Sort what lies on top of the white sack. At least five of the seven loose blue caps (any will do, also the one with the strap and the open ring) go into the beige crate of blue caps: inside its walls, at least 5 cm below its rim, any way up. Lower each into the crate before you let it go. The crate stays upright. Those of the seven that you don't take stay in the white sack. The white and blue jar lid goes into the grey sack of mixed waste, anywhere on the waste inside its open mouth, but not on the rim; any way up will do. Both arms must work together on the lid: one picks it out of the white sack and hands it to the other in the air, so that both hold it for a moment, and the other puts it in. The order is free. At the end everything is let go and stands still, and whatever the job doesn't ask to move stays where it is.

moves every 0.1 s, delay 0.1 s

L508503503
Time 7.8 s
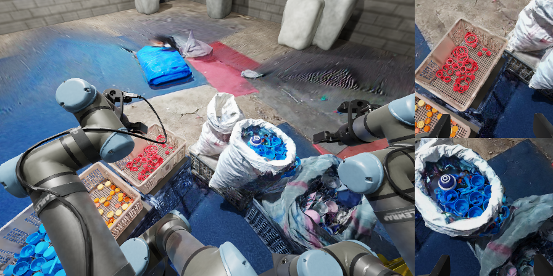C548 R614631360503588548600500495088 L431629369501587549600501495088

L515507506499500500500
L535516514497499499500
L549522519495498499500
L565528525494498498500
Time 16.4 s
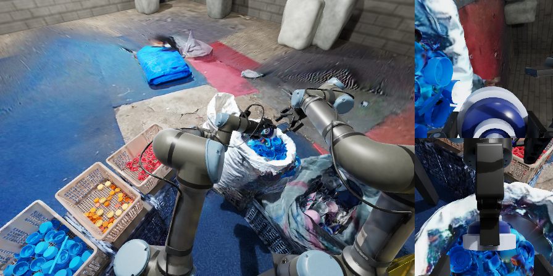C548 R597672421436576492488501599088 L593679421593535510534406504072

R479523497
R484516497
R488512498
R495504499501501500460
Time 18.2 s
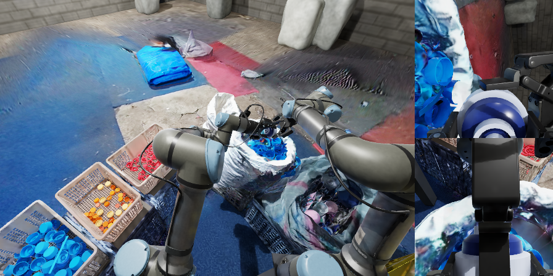C548 R589682420436577492489501599071 L593679421593535510534406504072

L501500500501500500516
R508499501 L494497499501500500516
R518499501 L487495498500500500510
R538501496497505498490 L475491497500501502500
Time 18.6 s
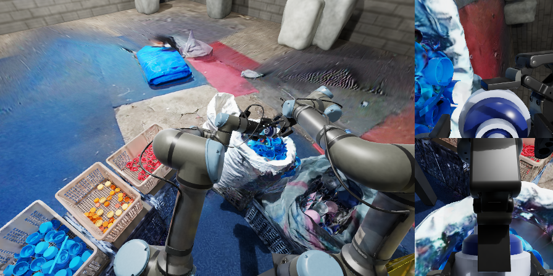C548 R590681420436576492489500599071 L592679421593535510534406504088

R551504489493510495490 L470489496501501503500
R557506475486519491490 L474495495503502511500
R555506465483525488490 L483503494505502517500
R555507456481530486490 L491511493508504527460
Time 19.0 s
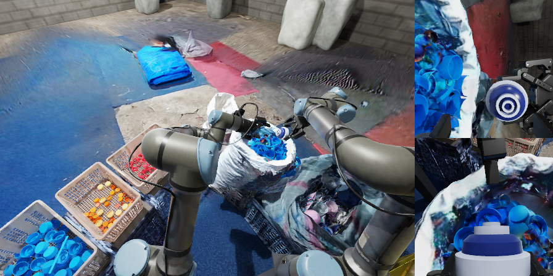C548 R607682415440580493504511599071 L583678419590542509542409502087

R557507455481532485490 L493515492509506532460
R558507454482533486490 L493516492508508535460
R557507453483534486490 L492516492507509536460
R557508453485534486490 L492516492506509535476
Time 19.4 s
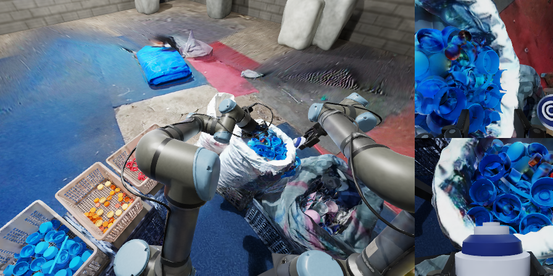C548 R627685399453588495545529585071 L580684416568573508573433490049

R557507453486535486490 L493516491506511536481
R558507454487536486490 L493517492503510533495
R558507453488537486490 L493516493502511532500
R558507454490537486490 L494514495501508526500
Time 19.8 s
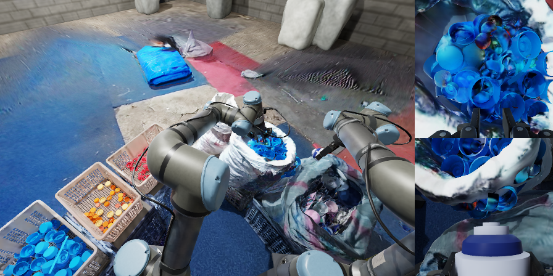C548 R645687384465594496577531556071 L577689413536593507591466478028

R557508453492537487490 L495511495501508522500
R552514458494537487490 L497507497500504514500
R547521461494538487490 L499504498500504509500
R536533470496537488490 L500501500500501504500
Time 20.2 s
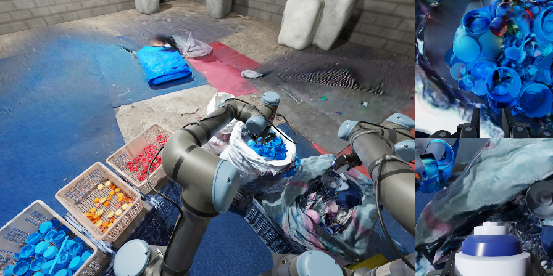C548 R665690368480598498597520512071 L575694411509599506595494469028

R529541476497536488490
R517544485498530490490
R511542490499525492490
R505531495500516495490
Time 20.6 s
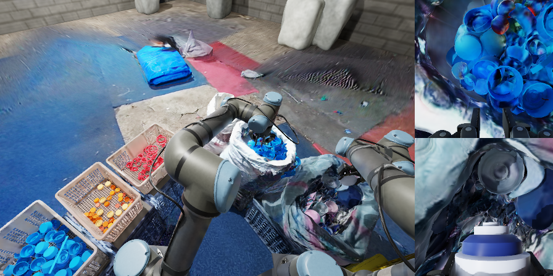C548 R676703359495600500594505468071 L575694411505600505595497468028

R503522496500511497490
R501510498499505499490
R500506498
R500502499
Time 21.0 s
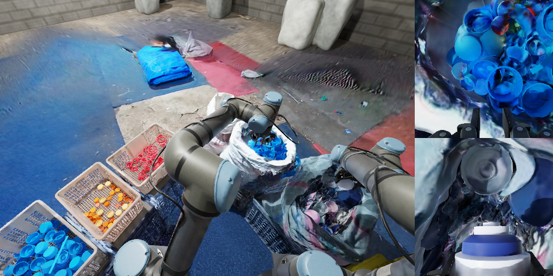C548 R677712358499600500588500453071 L575694411505600506595497468028

hold
hold
R500508499 L502506505499500501500
R500515499 L503511510497500502500
R498533497 L505522515496500504500
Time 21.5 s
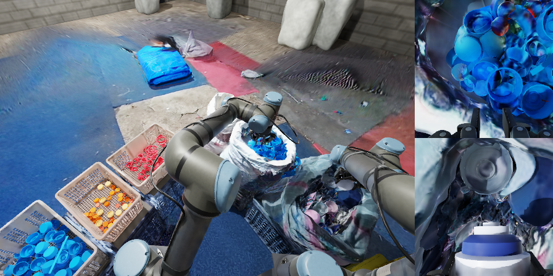C548 R677713358499600500588500452071 L576695412505600505595497468028

R497545496 L505529517495500505500
R496551496 L503535512497500504500
R497546497 L502535505
R498540498 L499527500
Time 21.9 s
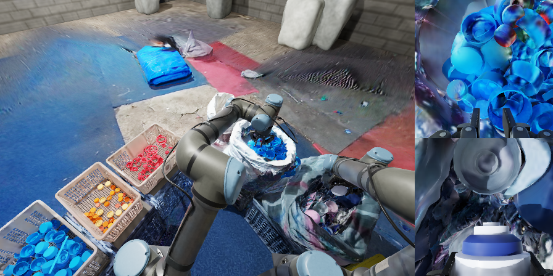C548 R676728357500600500588500452071 L577705417500600501595500468028

R499537498 L500519500
R500527499 L499509499499500500472
R500519499 L499504499499500500472
R500508499500500500517 L499501499499500500474
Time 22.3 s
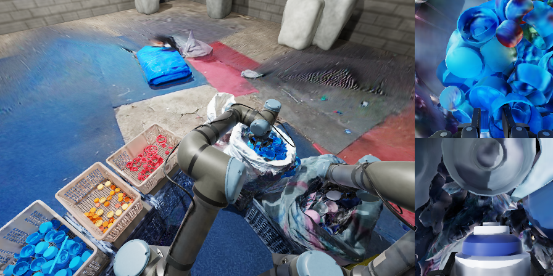C548 R676740357499600500588500452071 L577711417500600500595500468018

R500504499500500500517 L499500500500500500491
R500500499500500500517 L500491500500500500495
R500500499500500500514 L500482500500500500495
R500492499 L495460499500500500495
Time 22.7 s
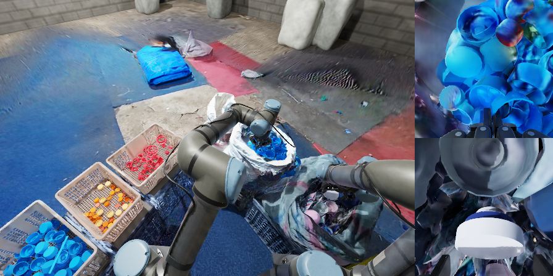C548 R676741357499600500588500452087 L577710417500600500595500468005

R500485499 L490445497
R500464500 L485449496
R500449501 L484465496
R501436501 L489485498
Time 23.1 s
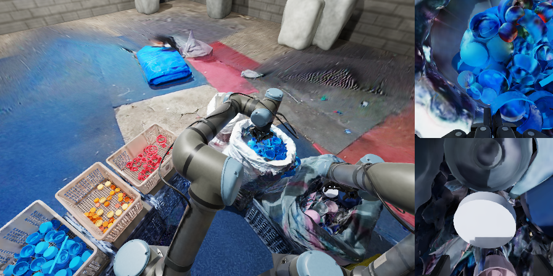C548 R676734356499600499588500452087 L574695416500600500595500468004

R501436501 L495493498
R501444501
R500453501
R500470500
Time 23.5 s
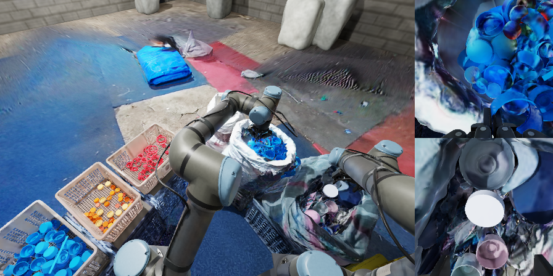C548 R676714356499600499588500452087 L572692416500600500595500468004

R500479501
R500491501
R500495501
hold
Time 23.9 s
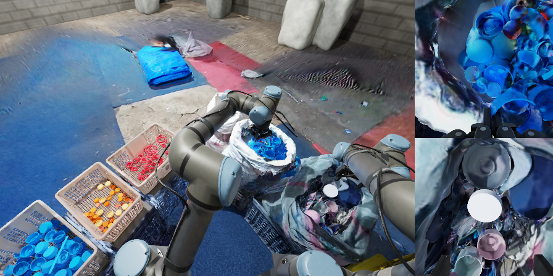C548 R676706356499600499588500452087 L572692416500600500595500468004

hold
L491500498
L483500495500498500495
L460500489500495500495
L444500485500492500495
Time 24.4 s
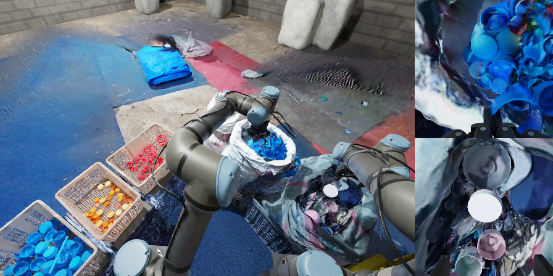C548 R676706356499600500588500452087 L568692414500600500595500469004

L427500480500490500495
L424500479500489499495
L422500478500489499495
L422501478500490500495
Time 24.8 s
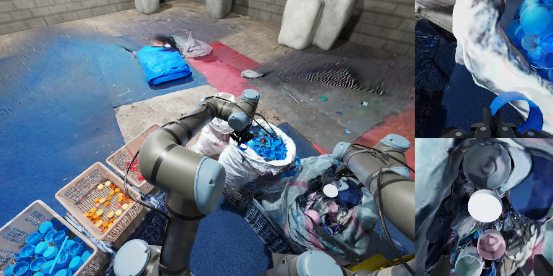C548 R676706357499600500588500452087 L543692407500600500598500481004

L423500478500490500495
L422501478501490500495
L422501478501489500495
L422501478500489500495
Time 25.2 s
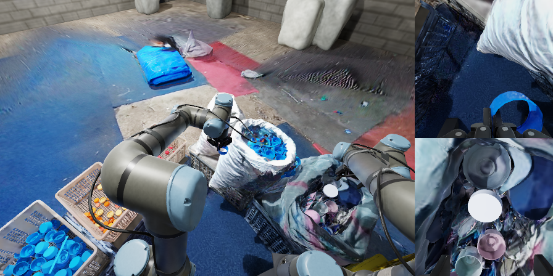C548 R676706357499600500588500452087 L518693400500600499600500492004

L422500479500489500495
L422500479500490500495
L423501478501490500495
L422501478500490500495
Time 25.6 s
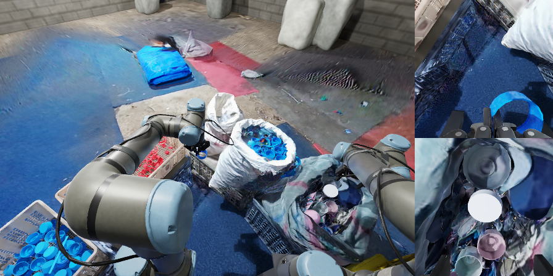C548 R676706357499600500588500452087 L487693391500600500600500507005

L422502477500490500495
L422502476500490500495
L424503473500489500495
L424502473500489500495
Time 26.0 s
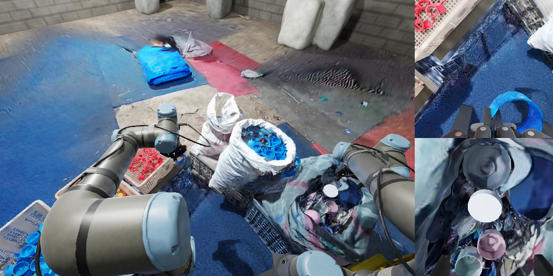C548 R676706357499600500588500452087 L459694382500600500598500520005

L424503471500489500495
L424504469500490500495
L426506467500489500495
L426506467500489500495
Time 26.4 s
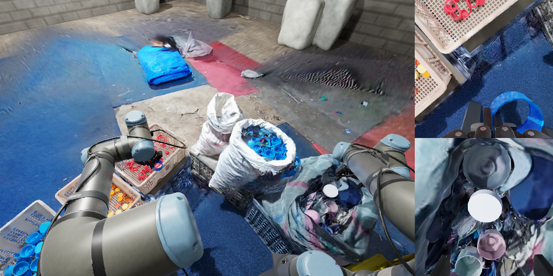C548 R676706357499600500588500452087 L431695372500600500594500533005

L427506465500489500495
L427506463501490500495
L429507461501490500495
L430508460500489500495
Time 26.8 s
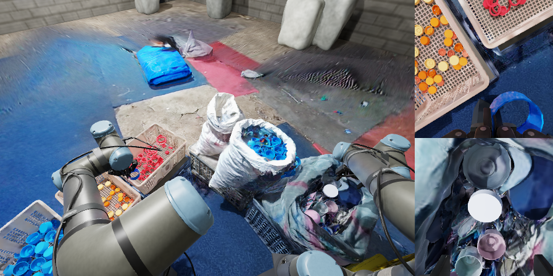C548 R676706357499600500588500452087 L405697359500600500589500545005

L431509459500489500495
L431510457500489500495
L432511455500490500495
L433511454500490499495
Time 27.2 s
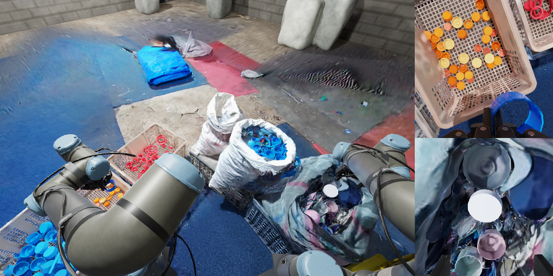C548 R676706357499600500588500452087 L380700344500600500582500557004

L434511453500490500495
L435511451500489500495
L437512451500489500495
L437512449500489500495
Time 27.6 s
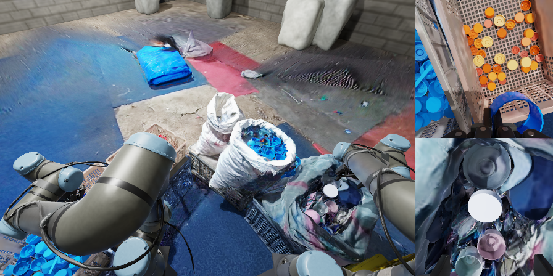C548 R676706357499600500588500452087 L360704329500600500575500566004

L437513448500490500495
L437513448500490500495
L438519449500490500495
L440524450500490500495
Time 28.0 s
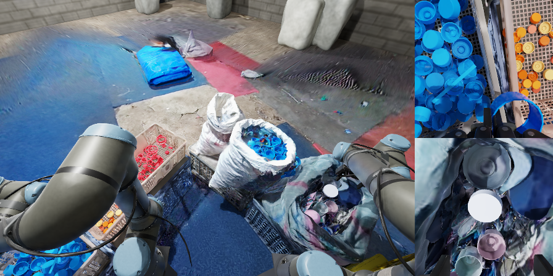C548 R676706357499600500588500452087 L335709308500600500565500576004

L446538454500491500495
L451548459500492500495
L464564470500494500495
L472572477500495500495
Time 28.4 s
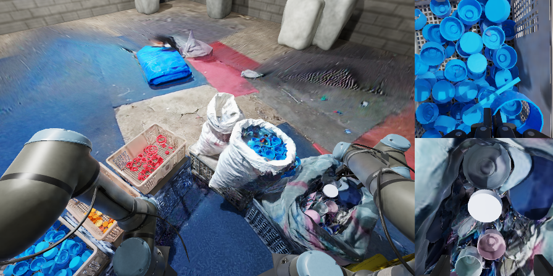C548 R676706357499600500588500452087 L316723293500600500556500583004

L486577488
L493576493
L499565498
L500554499
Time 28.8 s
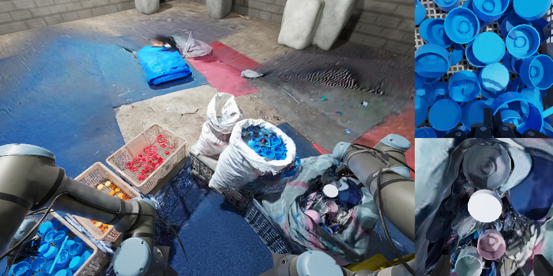C548 R676706357499600500588500452087 L310749288500600500553500585004

L501536500
L501525500
L500511500
L500506500
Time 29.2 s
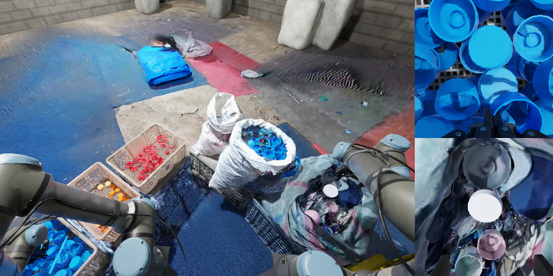C548 R676706357499600500588500452087 L310761288500600500553500585004

hold
hold
L500501499500500500524
L499500499500500500523
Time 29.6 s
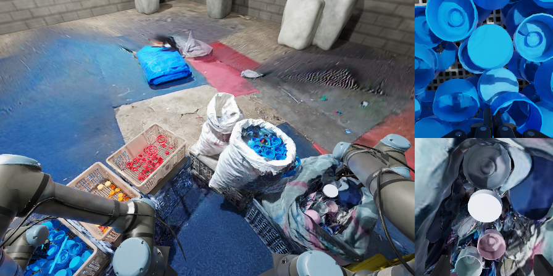C548 R676706357499600500588500452087 L310762288500600500553500585004

L499492500500500500523
L500483500500500500511
L500460500
L500442500
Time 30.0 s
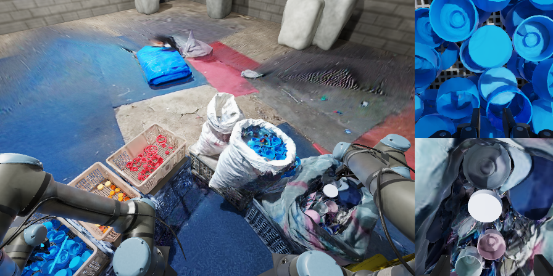C548 R676706357499600500588500452087 L310758288500600500553500585028

L505427504
L510424508500502500500
L521427518500504500500
L529432525500505500500
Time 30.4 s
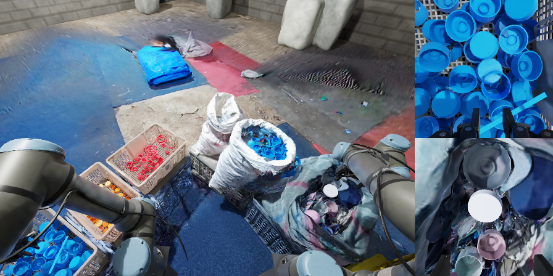C548 R676706357499600500588500452087 L313734290500600500554500584028

L542444536501507500500
L549455541501508500500
L556470547501510500500
L558477549500509500500
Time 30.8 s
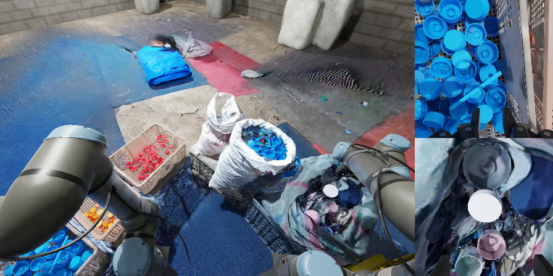C548 R676706357499600500588500452087 L325716301501600501560499580028

L560484550500510499500
L560484551501509499500
L561486550501510500500
L562485550501510500500
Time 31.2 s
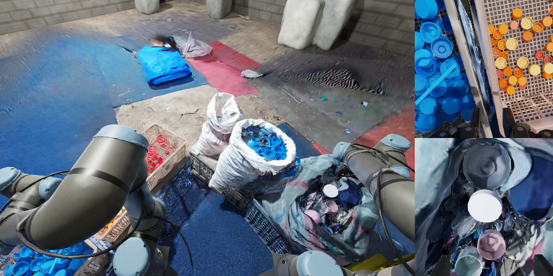C548 R676706357500600500588500452087 L349708320501600501570498571028

L563486548500510500500
L563487546500510499500
L565488544501510500500
L567489543501510500500
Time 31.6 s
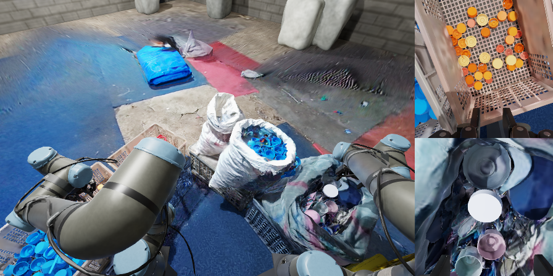C548 R676706357500600500588500452087 L371703338502600501579498562028

L568489541501510500500
L569490540501510499500
L570491538501510499500
L571491537501510500500
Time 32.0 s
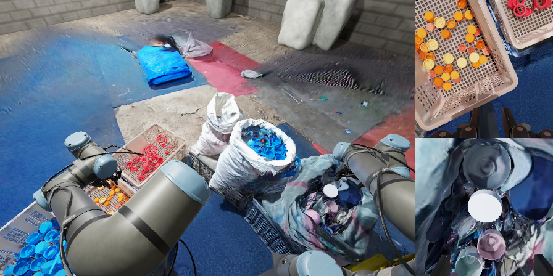C548 R676706357500600500588500452087 L396699352502600502586497551028

L572492535501510500500
L572492532501510500500
L573493530501510499500
L574494529500510500500
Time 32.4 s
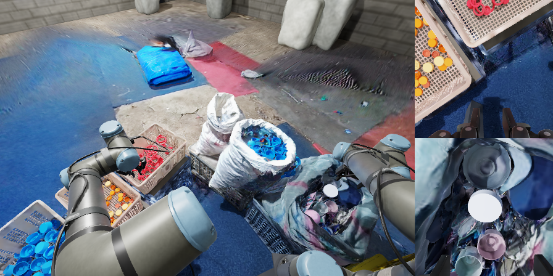C548 R676706357500600500588500452087 L421697364503600503592497540028

L576495527500510500500
L576496525501510500500
L576497522501510499500
L577498521501510499500
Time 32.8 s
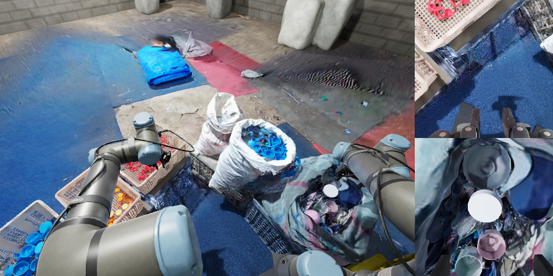C548 R676706357500600500588500452087 L448695374503600503596496528028

L578498519501510500500
L578499517501510500500
L577499516501510500500
L578500515501510500500
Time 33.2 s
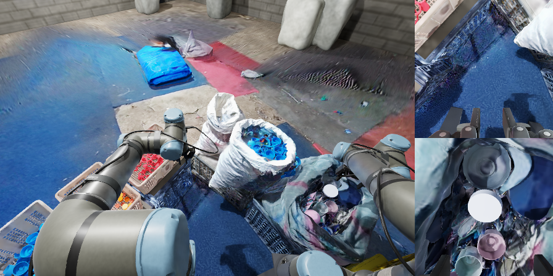C548 R676706357500600500588500452087 L473694380504600503598496517028

L578500515501510500500
L579500514501510500500
L578500515500510500500
L578500514501510500500
